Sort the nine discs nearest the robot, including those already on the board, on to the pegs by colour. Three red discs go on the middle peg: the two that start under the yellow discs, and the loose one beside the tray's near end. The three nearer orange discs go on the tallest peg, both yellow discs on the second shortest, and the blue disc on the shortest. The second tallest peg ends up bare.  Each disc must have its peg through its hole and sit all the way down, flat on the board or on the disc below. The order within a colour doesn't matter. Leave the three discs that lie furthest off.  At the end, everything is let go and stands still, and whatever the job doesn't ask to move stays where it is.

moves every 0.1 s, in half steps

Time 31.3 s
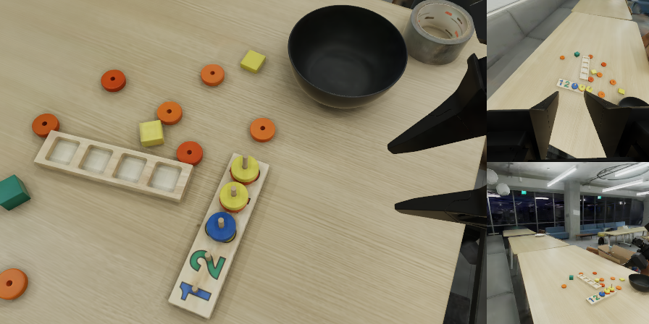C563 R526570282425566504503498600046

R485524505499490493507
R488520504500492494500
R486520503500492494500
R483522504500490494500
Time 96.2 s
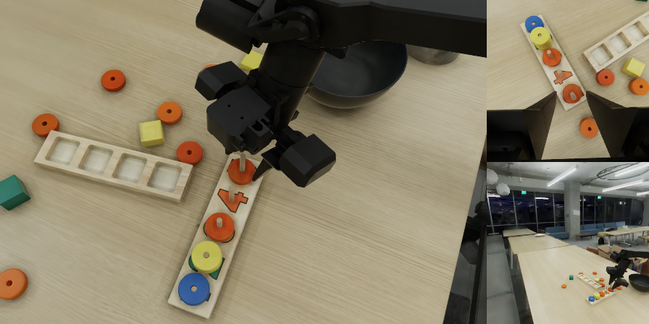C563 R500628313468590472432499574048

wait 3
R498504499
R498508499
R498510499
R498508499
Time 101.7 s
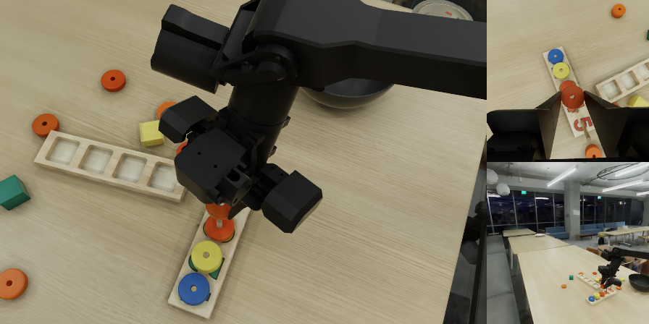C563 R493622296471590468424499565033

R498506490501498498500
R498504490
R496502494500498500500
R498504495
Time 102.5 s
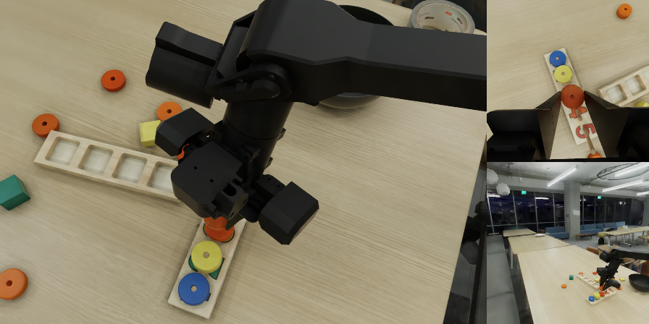C563 R492624294472590467423499564033

R497508497
R499506497
hold
hold
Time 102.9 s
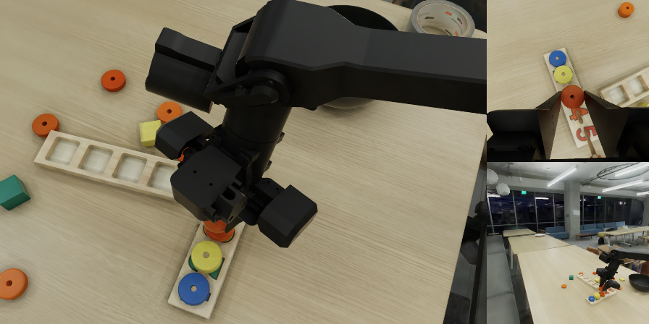C563 R492625293472590467423499564033

hold
R500502500
R500504500
R498506499
R500508500
R500508500
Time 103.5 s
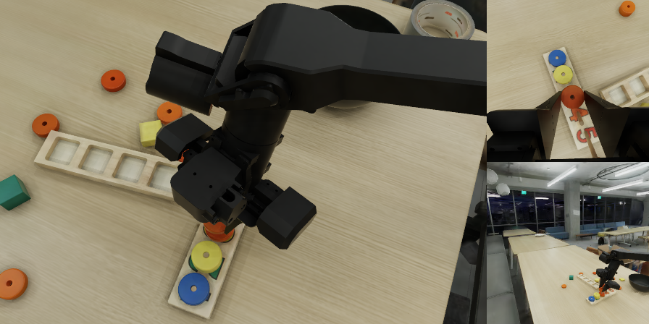C563 R492626293472590467423499564033

R500510500
R500508500
R500510500
R500510500
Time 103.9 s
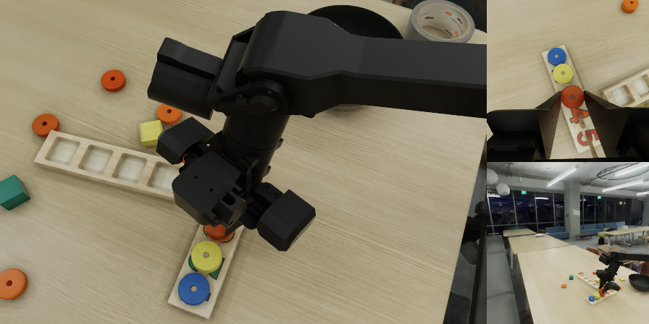C563 R492628293472590467423499564033

R498508499
R500508500
R500506500
R500508500
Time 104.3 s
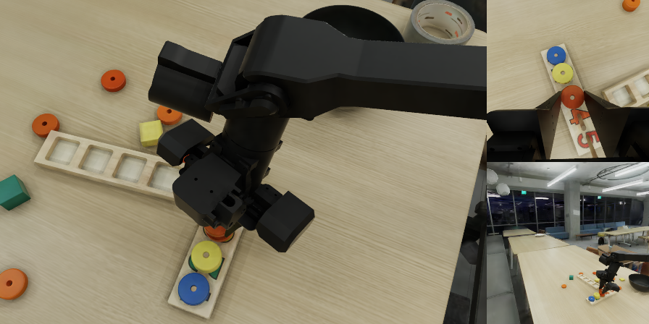C563 R492629293472590467423499564033

R500510500
R500510500
R500506500
R501502498500498500515
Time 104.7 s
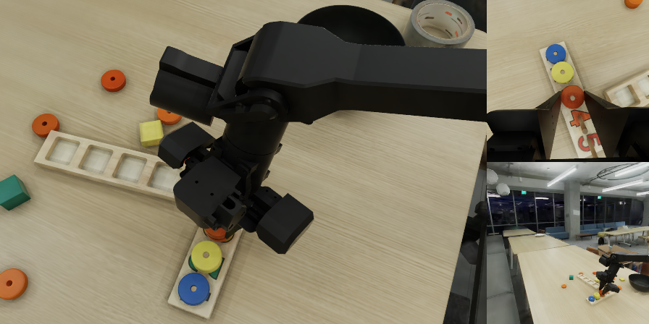C563 R492631293472590467423499564035

R500500500500498500515
R500500500500500500510
hold
hold
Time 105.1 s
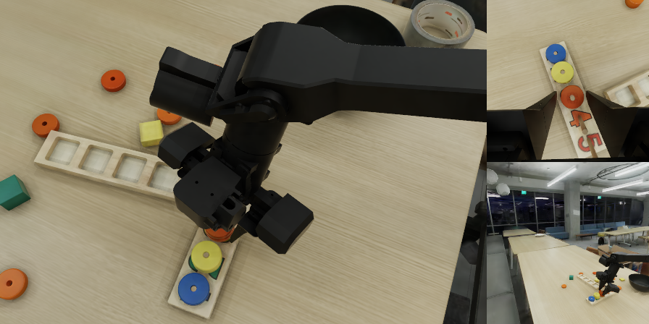C563 R492631293472590467423499564048

hold
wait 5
R501486498500500500494
R501470498500500500494
R498466504500500500493
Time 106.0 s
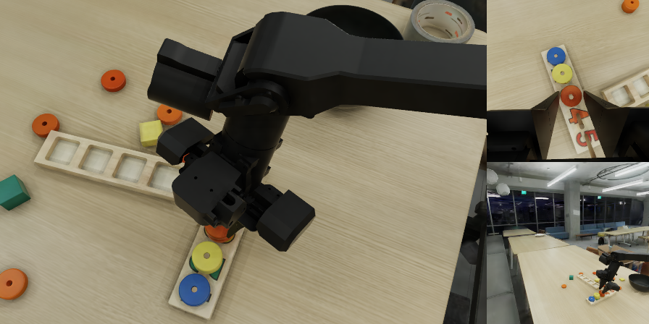C563 R492627293472590467423499564040

R499472508
R496488516500506500500
R491496522499514502500
R490502524497524501500
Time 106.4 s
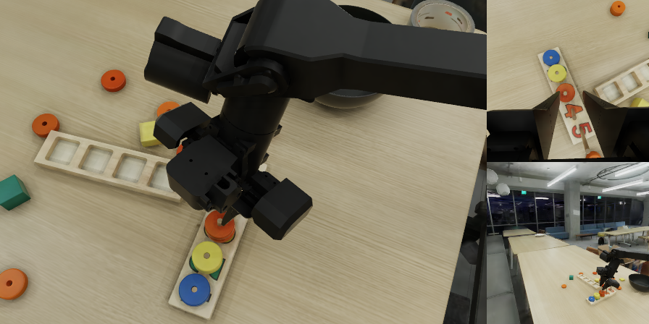C563 R491625296470590469427499568037

R489504526497532501500
R489506526499536502500
R488506528499536502500
R492504518500522500500
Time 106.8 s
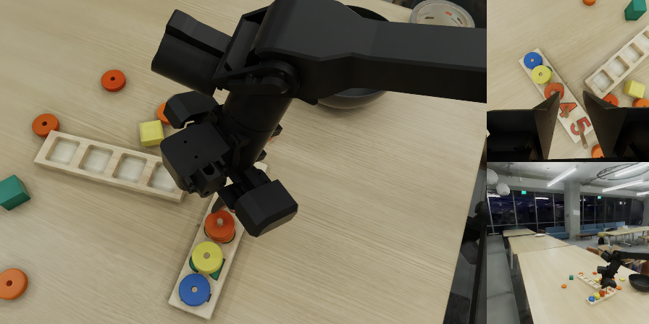C563 R489626301463590476445499583037

R492504518497524501500
R490506524499530502500
R493506517499522502500
R492504518499522502500
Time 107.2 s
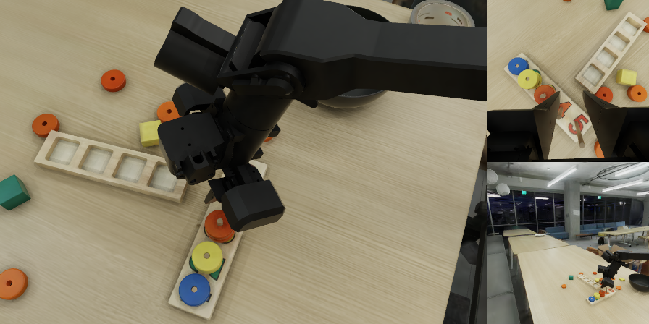C563 R487627305459590483458499591037

R491506522497530501500
R493504517497524501500
R493504517499524502500
R491506522499528502500
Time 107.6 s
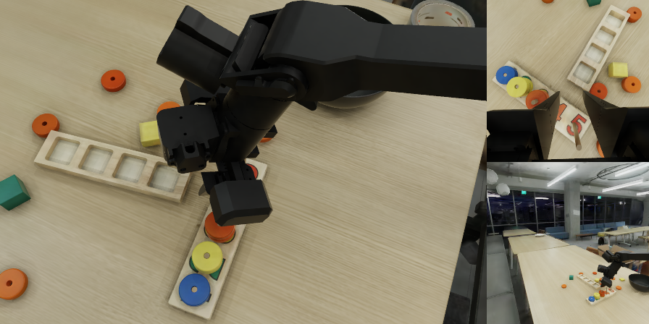C563 R486628307456589488472499596037

R493506517500522500500
R493504517500520500500
R492504518499524502500
R493504517499524502500
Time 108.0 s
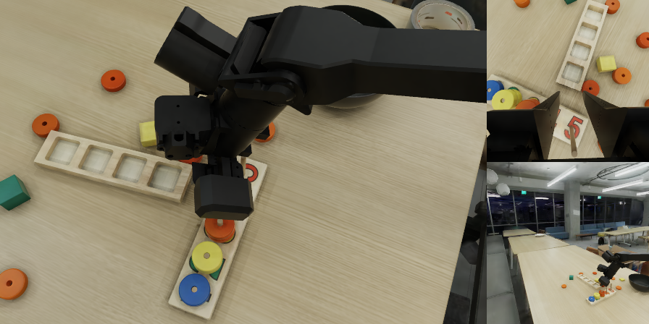C563 R484629312454589497492499600037

R494506515499522502500
R493506517499522502500
R493506517499522502500
R496504514500516500500
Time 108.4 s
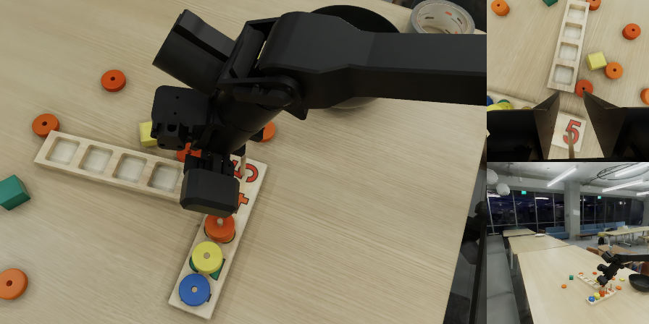C563 R483630315454589504507499600037

R497504512498514499500
R495502511499516502500
R495504511499516502500
R495502511500514500500
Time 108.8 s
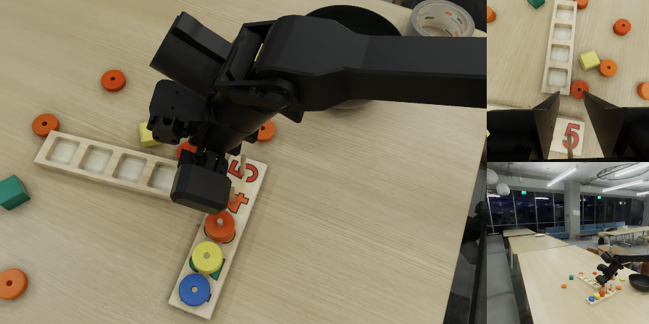C563 R482631317454588509516499599037

R496502509500512500500
R497502507500510500500
R497504507500508500500
R497502507500506500500
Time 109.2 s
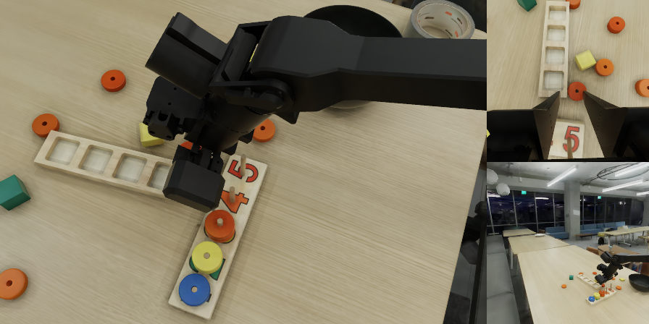C563 R482631318455588511522499597037

R497502507499508502500
R496504509499508502500
R497504507500508500500
R498502510500508500500
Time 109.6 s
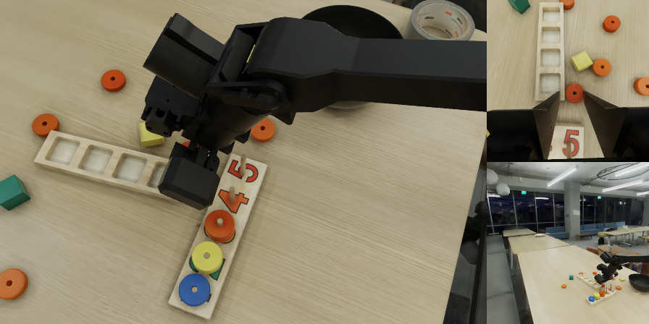C563 R481631320455588514527499596037

R498502510500508500500
R496502509500508500500
R496504509500508500500
R497502503
